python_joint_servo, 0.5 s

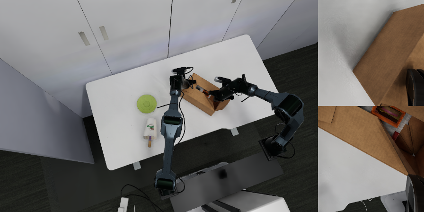R joints 23 108 -66 16 42 39, 330 -112 196, 7 25 -97, -42 -87 -25, 0. L joints -27 150 -126 -20 55 -4, 482 -6 128, 10 -40 -91, -23 -90 37, 0. Camera 48 321 1455, 26 -9 -96, -32 -95 0
right.servo_j([0.408, 1.890, -1.154, 0.280, 0.729, 0.674])
right.gripper.move(0.000)
left.servo_j([-0.470, 2.611, -2.205, -0.353, 0.956, -0.066])
left.gripper.move(0.000)

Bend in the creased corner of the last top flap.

right.servo_j([0.451, 1.866, -1.147, 0.207, 0.816, 0.367])
left.servo_j([-0.469, 2.627, -2.211, -0.339, 0.951, -0.078])
